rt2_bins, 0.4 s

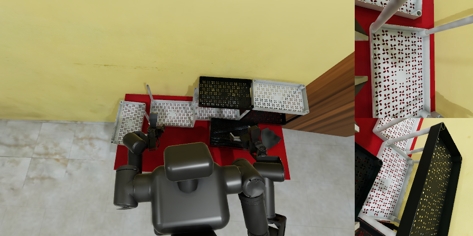R 254 -331 279, 78 21 -59, 27 -96 1, 107. L 349 133 175, 57 -14 -81, -20 -98 3, 51. Camera 25 26 1290, 31 -2 -95, -9 -100 -1

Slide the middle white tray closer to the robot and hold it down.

0 128 128 128 128 128 128 0 140 104 102 134 142 130 135
